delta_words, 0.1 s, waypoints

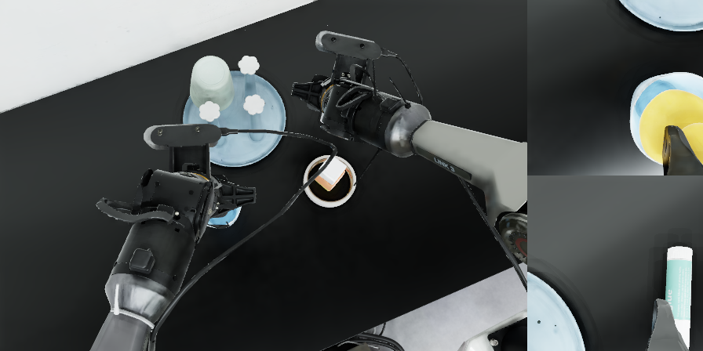R 118 688 318, 7 88 48, 98 4 -21, 38. L -81 620 134, 2 97 25, 100 -3 3, 18. Camera 765, 0 97 25, 100 0 0

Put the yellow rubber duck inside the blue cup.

R up 3 away 6 tipaway 1 cw 3 tipright 1 close 1 L right 7 down 5 near 3 tipnear 2 tipleft 1 close 5
